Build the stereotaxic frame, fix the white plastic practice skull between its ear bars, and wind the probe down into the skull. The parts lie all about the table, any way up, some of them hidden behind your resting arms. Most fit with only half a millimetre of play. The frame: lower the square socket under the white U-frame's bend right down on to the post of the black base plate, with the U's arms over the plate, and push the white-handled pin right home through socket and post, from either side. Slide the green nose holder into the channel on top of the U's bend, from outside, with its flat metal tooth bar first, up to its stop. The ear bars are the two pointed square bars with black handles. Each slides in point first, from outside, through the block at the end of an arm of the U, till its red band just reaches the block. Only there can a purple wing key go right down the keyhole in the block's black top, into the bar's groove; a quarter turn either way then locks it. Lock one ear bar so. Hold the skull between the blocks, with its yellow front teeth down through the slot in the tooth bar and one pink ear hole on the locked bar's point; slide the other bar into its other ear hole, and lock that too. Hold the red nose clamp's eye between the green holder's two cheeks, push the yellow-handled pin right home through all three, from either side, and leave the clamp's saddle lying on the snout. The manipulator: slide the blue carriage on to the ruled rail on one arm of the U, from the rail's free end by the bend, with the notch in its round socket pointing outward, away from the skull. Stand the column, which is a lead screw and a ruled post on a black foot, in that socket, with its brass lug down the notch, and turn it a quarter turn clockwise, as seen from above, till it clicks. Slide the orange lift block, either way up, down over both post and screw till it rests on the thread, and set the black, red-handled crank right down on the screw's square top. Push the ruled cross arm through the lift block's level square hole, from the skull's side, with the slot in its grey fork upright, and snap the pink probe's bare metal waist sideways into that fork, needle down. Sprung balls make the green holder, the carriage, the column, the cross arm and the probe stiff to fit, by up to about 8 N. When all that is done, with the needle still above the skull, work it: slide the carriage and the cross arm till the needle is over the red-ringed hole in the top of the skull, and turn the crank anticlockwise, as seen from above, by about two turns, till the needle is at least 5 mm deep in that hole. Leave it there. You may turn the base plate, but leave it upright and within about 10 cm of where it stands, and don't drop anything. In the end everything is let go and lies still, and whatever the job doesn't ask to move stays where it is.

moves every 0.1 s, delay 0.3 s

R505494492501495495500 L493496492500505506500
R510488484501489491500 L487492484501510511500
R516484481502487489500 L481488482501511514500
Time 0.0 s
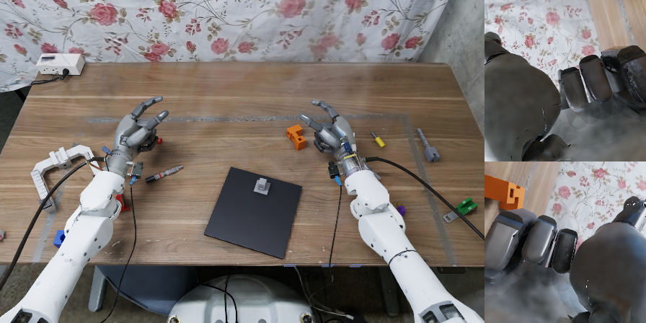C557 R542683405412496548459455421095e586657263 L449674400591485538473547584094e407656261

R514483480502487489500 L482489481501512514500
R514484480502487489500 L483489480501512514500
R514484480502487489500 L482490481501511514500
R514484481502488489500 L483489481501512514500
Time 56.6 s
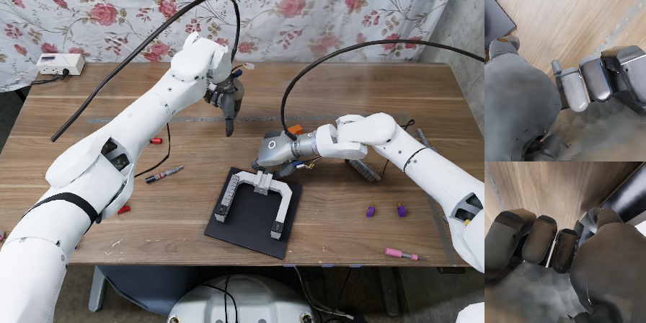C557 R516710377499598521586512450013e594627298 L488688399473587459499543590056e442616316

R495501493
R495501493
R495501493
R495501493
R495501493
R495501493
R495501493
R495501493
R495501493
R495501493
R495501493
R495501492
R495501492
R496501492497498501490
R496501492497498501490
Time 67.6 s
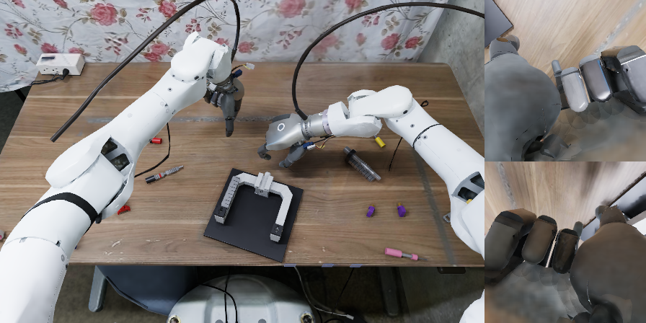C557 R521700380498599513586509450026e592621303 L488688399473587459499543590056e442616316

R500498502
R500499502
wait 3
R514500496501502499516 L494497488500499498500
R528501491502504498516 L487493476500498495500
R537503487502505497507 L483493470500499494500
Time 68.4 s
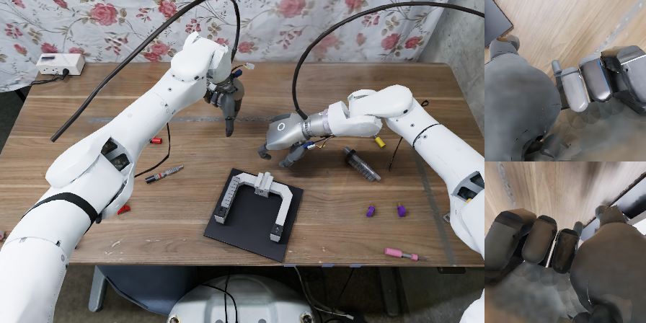C557 R521700380498599513586509450026e594621301 L488688399473587459499543590056e439618315

R519501490501503499500 L493495481501500496500
R517500491501503499500 L492493483501500495500e468504490
R525500489502504498500 L484491478500499493500e459503486
R537503487502505497500 L474491475501498494500
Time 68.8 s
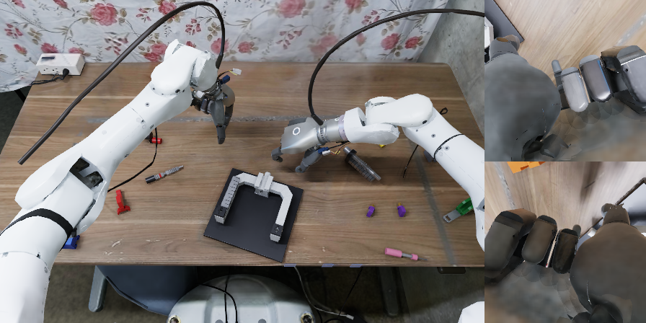C557 R533701377502599516583507445041e602620295 L483685391479588458499543590056e425624310

R519501491 L488495483500499496500
R518500491501502499500 L488494484500499495500
R526500489502504498500 L482491480500499493500e464497481
R537502487502505497500 L474490477500498492500e457495475
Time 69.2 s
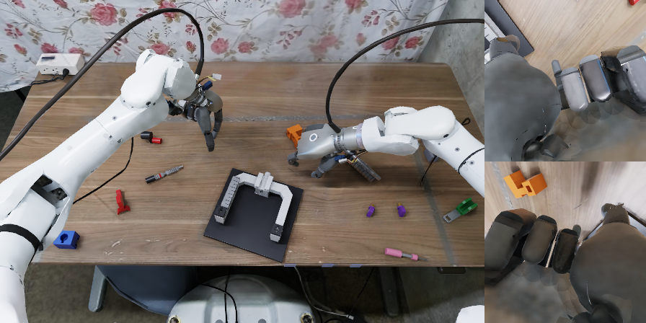C557 R543701374506598518581506441041e609618287 L477682382487590458501542591056e411625304

R519501491 L484493487501499496500
R519501492502503499500 L485493486501499496500
R527501490502504498500 L480490481500498493500
R537503486502505496500 L472489480500497492500
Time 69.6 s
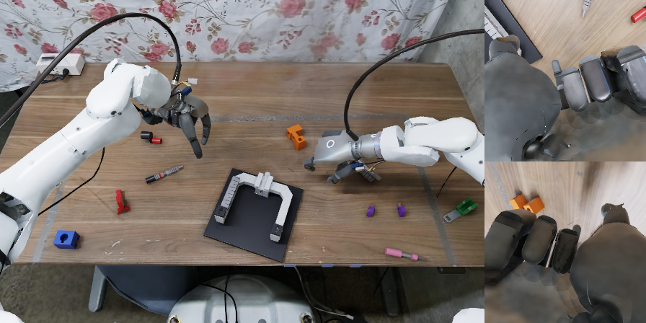C557 R553701370509598520578505437041e615615280 L470679375496591458503542591056e400625296

R520501491501502498500 L483492489501498495500e478491481
R520502491501502498500 L483491489501499495500e478489480
R527501489502504498500 L477489484500499492500
R537502487502505497500 L469489483500497492500
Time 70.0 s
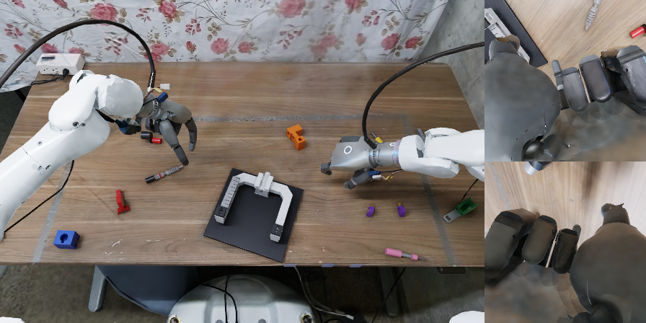C557 R564702367513597522574505433041e619611273 L463675369506591458505542591056e390624286

R520502491501502499500 L480493492501498496500
R520502491501503498500 L481492493501498495500
R528501489502504498500 L476488488500498491500
R536502487502505497500e504496476 L465487488500497491500
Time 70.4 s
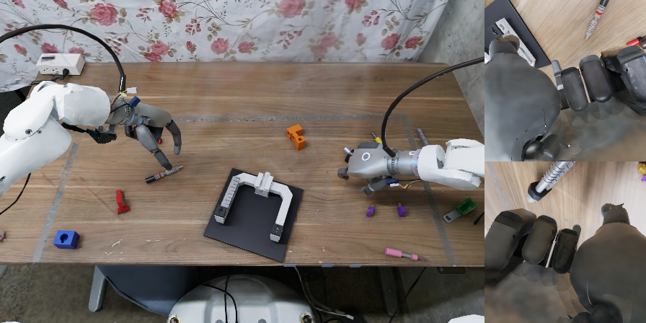C557 R575702363517596524571505430041e622606266 L454671363516590458507541591056e381619276

R520502492501503498500 L477493494501498496500
R523500492502503498500 L477494496501497495500
R531499491502504497500 L474489493500497491500e493493479
R538500488502505497500 L463488495500496491500e494494477
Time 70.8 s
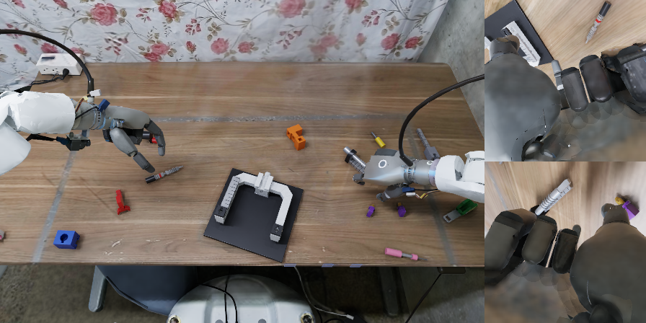C557 R584703359520595525568505427041e624604260 L445667359527587459509540591056e376613266

R523498494502503498500 L477491498500498495500
R523499494502503498500 L476491502501497495500
R529499491502504498500e500514477 L473488500500498491500
R537501487502505497500e499523471 L463488502500496491500e501513491
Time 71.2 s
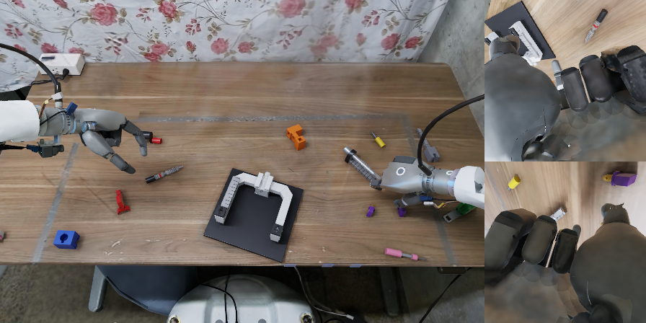C557 R596704355525593526564504423041e624606252 L436663356538583460511539592056e374611260

R522498494502504499500 L476493502500497495500e504520494
R522496497502504498500 L479491508501497493500
R529498492502504497500e497517481 L475486512501498491500
R535502486502505497500e495521478 L468487516500496491500
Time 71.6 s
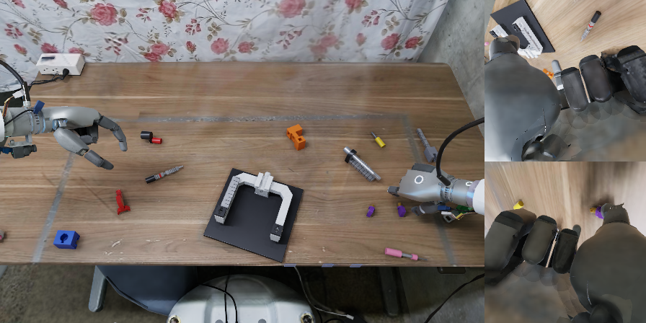C557 R607704352529592527560505420041e624611244 L426659356548578461513537592056e374613258

R520499494502503500500 L480493510500497495500e506512510
R521496496502503499500 L493498504e504508504
R530499491502504498500
R533501488502505498500e497508486
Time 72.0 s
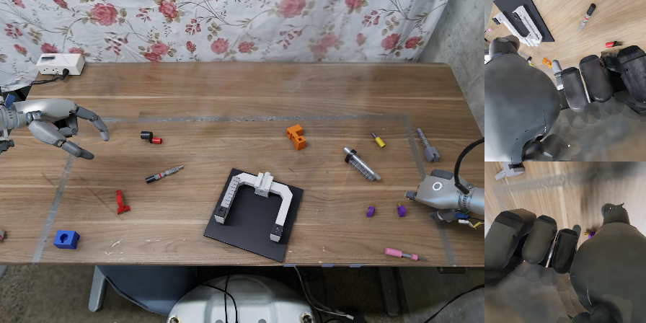C557 R617704349533590528556505417041e623616238 L417654360557573464514535593056e376618260

R522501491501504498500e497508490
R517499494501503499500
R517498495501502499500
R517501494501502499500
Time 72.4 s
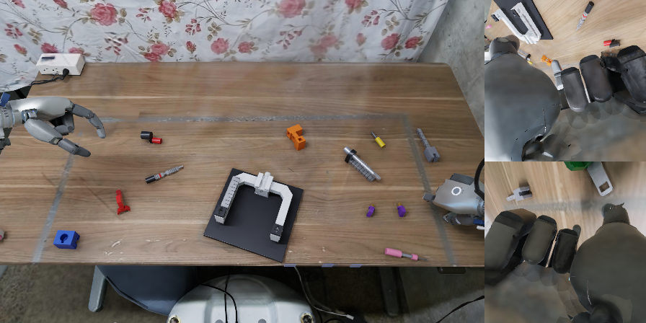C557 R628705345537589528552506415041e622617234 L417654360558573464514535593056e376620261

R514501494501502499500
R512501495
R510500497500501499500
R509500497
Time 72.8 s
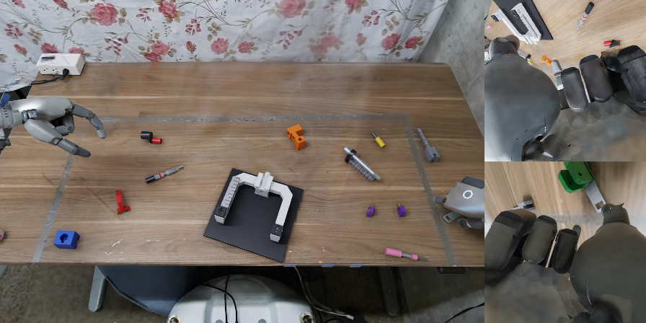C557 R634705344539588529550506413041e622618232 L417654360558573464514535593056e376620261

R508499497501501499500
R508499497
R507500497500502499500
R505500499
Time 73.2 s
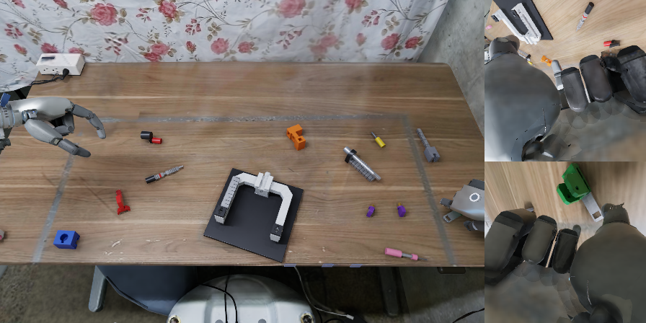C557 R637705342540587529549506413041e622618231 L417654360558573464514535593056e376620261

hold
hold
hold
R506503508
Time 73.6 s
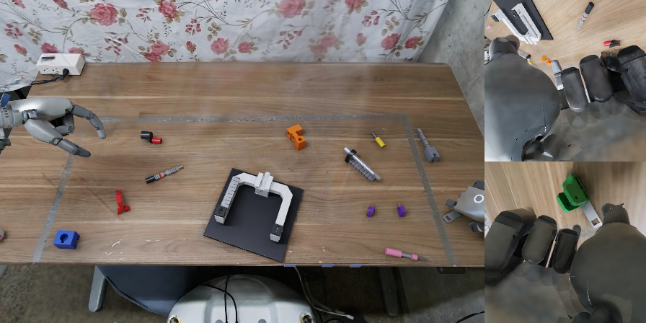C557 R639705342541587528547506412041e622618232 L417654360558573464514535593056e376620261

R511506515500501499500
R510506513500502498500
R507507509
R506507509499501499500
R507504509
